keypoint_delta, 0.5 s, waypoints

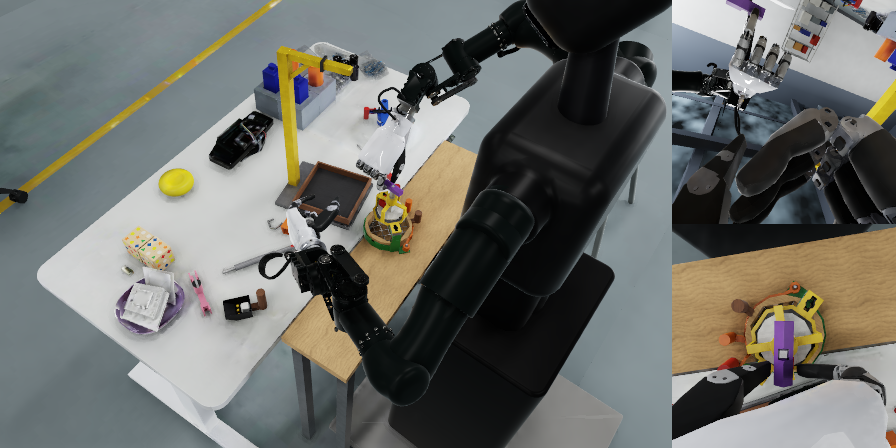R 129 976 895, 20 96 -17, -69 2 -73, 20, tips -15 123 191, -16 171 200, -26 128 150, -48 134 143, -69 139 137. L -23 904 789, 43 -18 88, -79 40 47, 60, tips 57 116 194, 59 196 201, 60 135 146, 80 139 136, 101 145 128. Camera 1143, 0 78 62, 100 0 0

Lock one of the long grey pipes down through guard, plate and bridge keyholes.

R500500500503500504495500496t500501500i500499500 L435486514555567473531602474t500505500i501495500
